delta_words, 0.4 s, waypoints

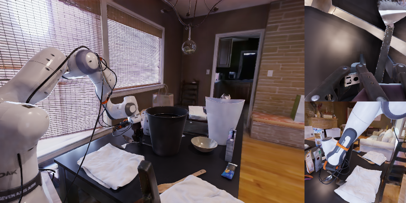R -81 511 978, 22 97 -9, 34 1 94, 37. Camera 524, 0 20 98, 100 -1 0

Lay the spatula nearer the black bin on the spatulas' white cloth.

R away 1 close 37
